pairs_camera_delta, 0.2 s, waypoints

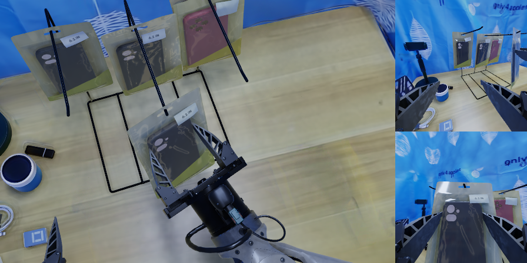R -36 14 681, -55 -83 9, 82 -52 23, 72. L -254 139 675, 5 -81 59, 100 4 -2, 82. Camera 859, 0 -40 -92

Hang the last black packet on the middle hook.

R: position x=+1 y=-2 z=+1 rotation rx=+0.1 ry=+0.0 rz=+0.2 grip=-40 | L: position x=+0 y=+0 z=+0 rotation rx=+0.0 ry=+0.0 rz=-0.1 grip=+1
